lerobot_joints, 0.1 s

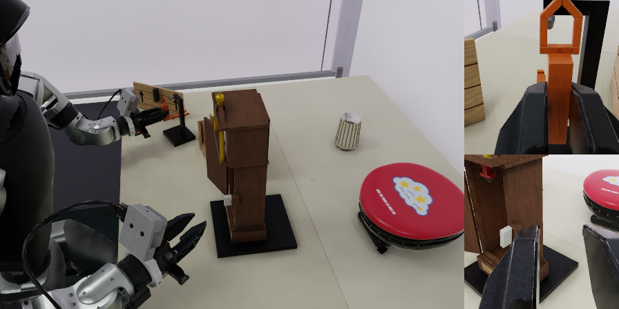R joints 17 -84 -2 -24 76 -19 19, 287 -159 220, 76 65 1, 65 -76 0, 21. L joints 10 65 -37 4 -56 -54 39, 244 352 90, 92 39 0, 39 -92 1, 10. Camera 280 -577 679, 12 77 -63, 99 -16 -1
{"right_j1.pos": 17.2, "right_j2.pos": -83.8, "right_j3.pos": -2.1, "right_j4.pos": -24.0, "right_j5.pos": 75.8, "right_j6.pos": -19.3, "right_j7.pos": 19.3, "right_grip.pos": 26, "left_j1.pos": 10.4, "left_j2.pos": 65.4, "left_j3.pos": -36.7, "left_j4.pos": 3.6, "left_j5.pos": -56.2, "left_j6.pos": -53.6, "left_j7.pos": 39.2, "left_grip.pos": 12}

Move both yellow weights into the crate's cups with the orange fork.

{"right_j1.pos": 17.2, "right_j2.pos": -83.8, "right_j3.pos": -2.1, "right_j4.pos": -24.0, "right_j5.pos": 75.8, "right_j6.pos": -19.3, "right_j7.pos": 19.3, "right_grip.pos": 26, "left_j1.pos": 9.6, "left_j2.pos": 65.5, "left_j3.pos": -36.6, "left_j4.pos": 4.6, "left_j5.pos": -57.5, "left_j6.pos": -52.6, "left_j7.pos": 38.8, "left_grip.pos": 0}
